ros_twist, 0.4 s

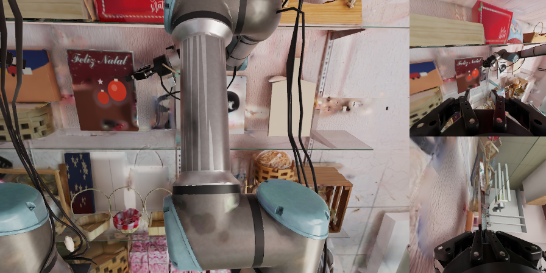R 690 182 243, -1 94 -34, -100 -4 -8, 6. L 347 380 334, 81 -43 -39, -47 -88 -1, 58. Camera -342 -67 418, 93 -5 -38, -4 -100 2

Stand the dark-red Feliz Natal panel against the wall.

right_twist: {linear: {x: 0.007, y: 0.002, z: -0.003}, angular: {x: 0.00, y: -0.01, z: 0.02}}
right_gripper: {position: 0.000}
left_twist: {linear: {x: 0.000, y: 0.000, z: 0.000}, angular: {x: 0.00, y: 0.00, z: 0.00}}
left_gripper: {position: 0.057}
